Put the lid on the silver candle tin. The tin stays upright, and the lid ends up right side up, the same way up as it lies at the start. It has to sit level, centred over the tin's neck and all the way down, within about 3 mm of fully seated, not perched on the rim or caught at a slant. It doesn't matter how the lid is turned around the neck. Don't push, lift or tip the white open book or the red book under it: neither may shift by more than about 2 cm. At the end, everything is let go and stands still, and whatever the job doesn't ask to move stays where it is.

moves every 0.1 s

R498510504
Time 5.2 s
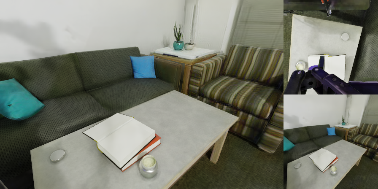C527 R414490327487599501426490567088e366397223

R497520508
R494538515500502500500
R490552522500503500500
R485568528499508501500
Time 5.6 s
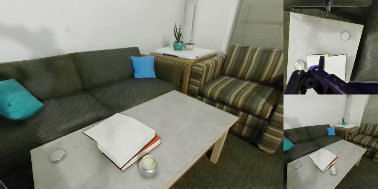C527 R413500331488599502427490568088e369394229

R483579532498511501500
R482586534497515501500
R482590535496518502500
R482591535495520502500
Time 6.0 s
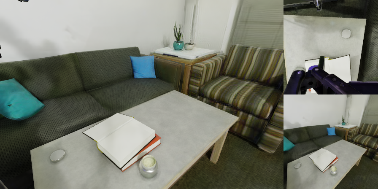C527 R410524339490599502437492578088e379389250

R482592536495522503500
R483593537495524503500
R484593540496525503500
R486595540496525503500
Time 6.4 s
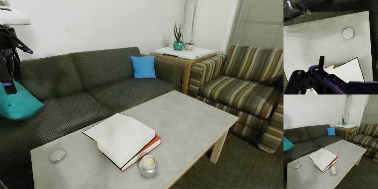C527 R405549347490599501457495590088e395392280

R486597539496524503500
R488599536496523502500
R490600535496521501500
R492601533497518500500
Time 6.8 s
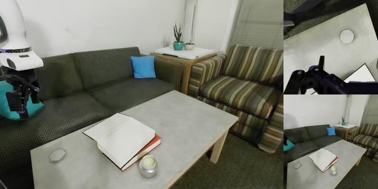C527 R401575355487599500478498598088e406410308

R493601532497516500500
R495598528498513499500
R497595526499511499500
R499585522500507499500
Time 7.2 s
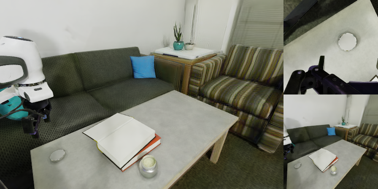C527 R398602360487599498489500599088e408434326

R500576520501505499500
R502561516501503499500
R503549514501503498500
R503535512
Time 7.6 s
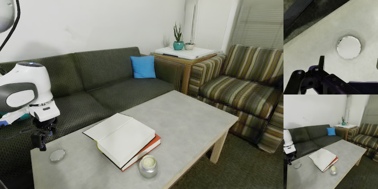C527 R398620362486599498492500600088e409451332

R503525511
R503514509
R503507508
R503503507
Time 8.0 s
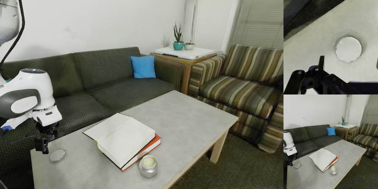C527 R398625363486599499492500600088e409456333

R503501506
R503501505
R503501504
R502501503
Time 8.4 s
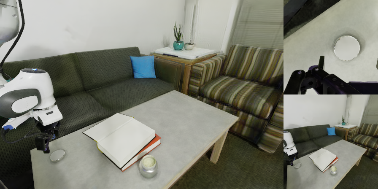C527 R398625364487599499492500600088e408456333

R501501502
hold
hold
hold
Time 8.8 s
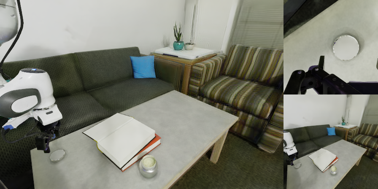C527 R398625365488599499493500600088e407457334

hold
R500515502
R499527503
R499533504
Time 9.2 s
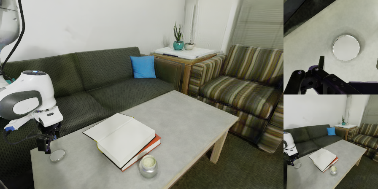C527 R399628365488599499493500600088e407460334

R499536503
R500533504
R500528505
R500520505
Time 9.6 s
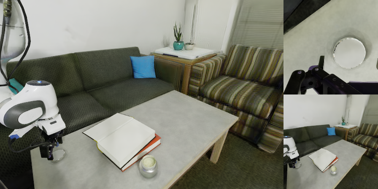C527 R399636365488599499494500600088e407468335

R500516505
R500513504
R500512503
R500511502
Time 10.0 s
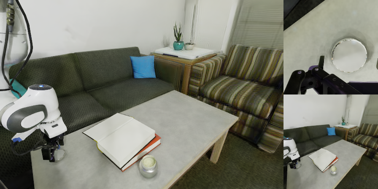C527 R399641366488599500494500600088e407473335

R500511501
R499511501
R499508501
R499506501
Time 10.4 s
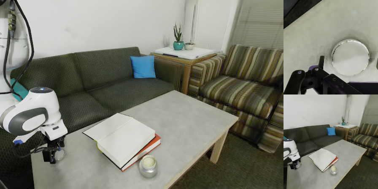C527 R399644366488599500495500600088e406475335

R500504501
R500503501
hold
hold
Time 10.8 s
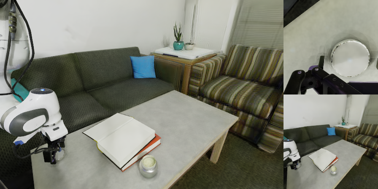C527 R399644366488599500495499600088e406476335

hold
hold
hold
R499500499499498501460
R500500499499498501460
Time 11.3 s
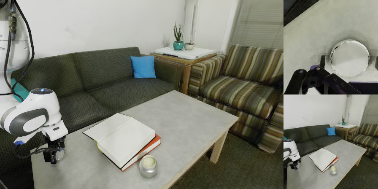C527 R399645366488599500494499600080e406476335

R500500499499498501460
R500500499500499501460
R500499499500499501460
R500499499500500501460
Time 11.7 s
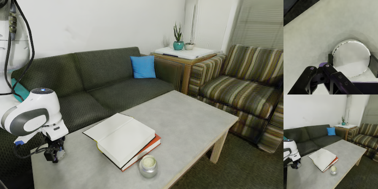C527 R399645366488599499492500600063e406476335

R500499499500500501460
R500499499500500501460
hold
hold
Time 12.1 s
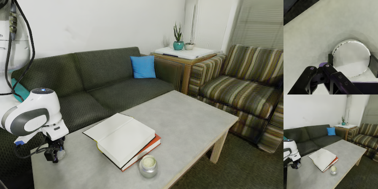C527 R399645366488599499492500600063e406476334

hold
hold
R499493496
R500486493
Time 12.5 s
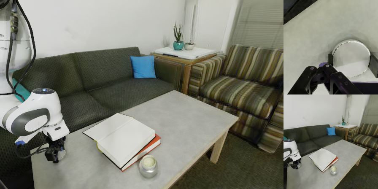C527 R399645366487599499493500600063e408476334

R506473491
R513459490
R528446491
R540438492
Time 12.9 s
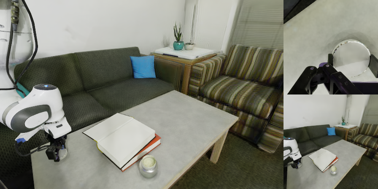C527 R405638364487599499493500600063e412470333

R545442492
R545450490
R541458489
R525470490
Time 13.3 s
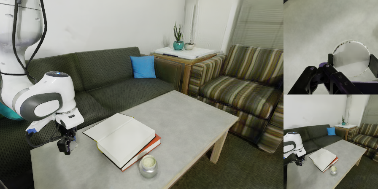C527 R420626363487599500493499600063e422459329

R524475491
R527478492
R534477493
R528480494
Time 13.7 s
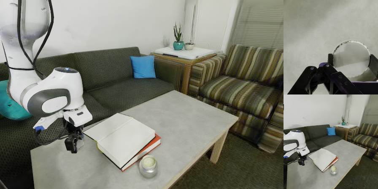C527 R429623361487599500493499600063e428455326

R532481494500499498490
R535482493
R540482493500499497490
R530484494
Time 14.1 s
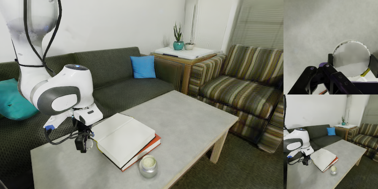C527 R438620359488599501493499600063e432452322

R533485496
R536486497501499498490
R542486497502499497490
R533488499
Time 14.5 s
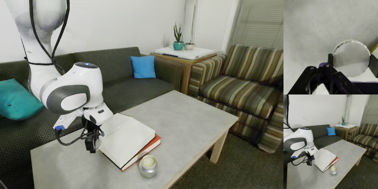C527 R450618357489599502493497600063e437451318

R535490499
R537491499501500497490
R544491500501500497490
R533492501501499497490
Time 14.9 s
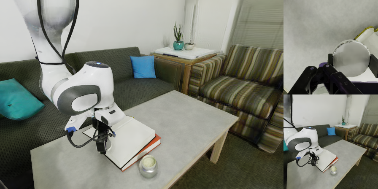C527 R462616355491600503493496600063e442450315

R535494501501499497490
R538495500502499497490
R544497500502499497490
R534498501502499497490
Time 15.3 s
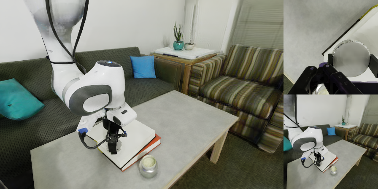C527 R473615353493600505493495600063e446451311

R536501500502500497490
R538503501502499497490
R543505501502499497490
R534505503
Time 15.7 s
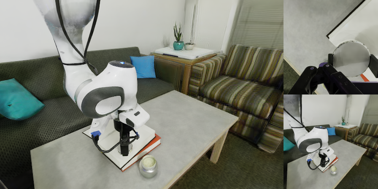C527 R482615351495600506493493600063e449452307

R536506502
R538507503
R541507504501499498490
R535506505
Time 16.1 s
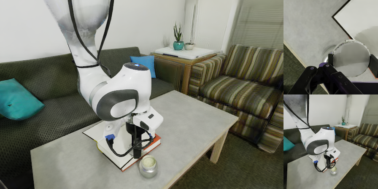C527 R495616349496600507492493599063e453455304

R531506505
R526506506501500498490
R522506507
R520506508
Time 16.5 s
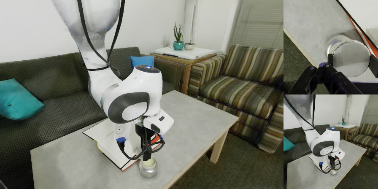C527 R502617348497600507493493599063e455458301

R517505508
R512504508
R511503508
R510503508
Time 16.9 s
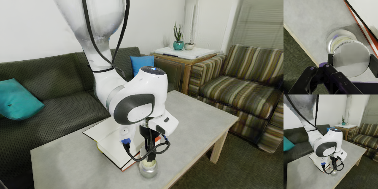C527 R506618347497600507493492599063e456460300

R511503508
R512503507
R511503507
R508502508
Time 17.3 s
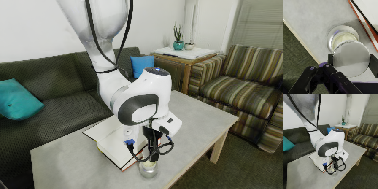C527 R508618347497600507493493599063e457461300

R505502508
R503502509
R502501509
R501501509
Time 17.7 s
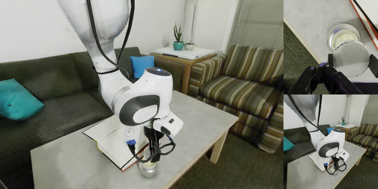C527 R509618347498600507493492599063e457462300

R501501508
R499501507
R499501505
R499500503
